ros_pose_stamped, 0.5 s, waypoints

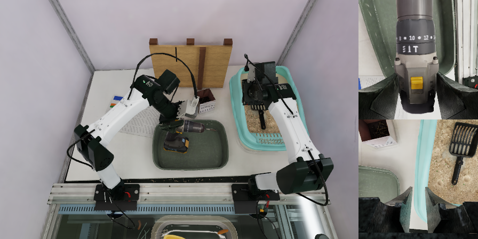R 333 -263 253, 65 7 -75, 11 -99 0, 21. L 222 38 231, -13 -52 -85, -99 16 5, 52. Camera -177 -3 949, 51 3 -86, 0 -100 -3
right_pose: {position: {x: 0.3330, y: -0.2631, z: 0.2527}, orientation: {x: -0.935, y: -0.053, z: -0.350, w: 0.019}}
right_gripper: {position: 0.0211}
left_pose: {position: {x: 0.2219, y: 0.0379, z: 0.2307}, orientation: {x: 0.628, y: -0.727, z: 0.160, w: 0.227}}
left_gripper: {position: 0.0523}

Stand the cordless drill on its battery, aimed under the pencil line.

right_gripper: {position: 0.0220}
left_pose: {position: {x: 0.2154, y: 0.0304, z: 0.2668}, orientation: {x: 0.607, y: -0.726, z: 0.202, w: 0.254}}
left_gripper: {position: 0.0105}
